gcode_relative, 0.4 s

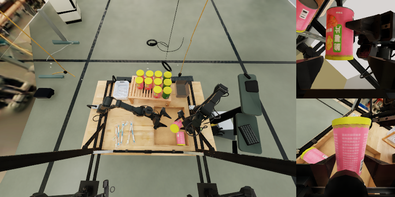R -146 -242 168, -21 69 -70, 84 49 23, 68. L -135 -154 213, -36 -93 -9, 65 -32 69, 79. Camera -287 -8 1014, 40 2 -91, 1 -100 -1

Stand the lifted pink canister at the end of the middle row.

T1 G91 G1 X0.0 Y0.0 Z0.0 A0.0 B0.0 C0.0 S57.4
T2 G91 G1 X-7.3 Y0.0 Z-8.6 A-0.5 B-0.5 C-1.2 S79.8
